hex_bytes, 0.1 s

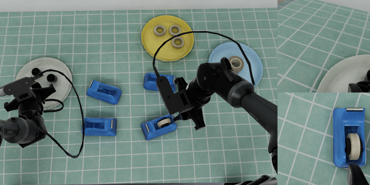R 126 757 226, -34 93 -13, -35 0 94, 23. L -317 798 330, -37 46 80, 90 -2 43, 25. Camera 858, 3 93 36, 100 -3 0

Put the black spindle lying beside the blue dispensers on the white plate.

800800800800800800C877FC804802800800800C6C
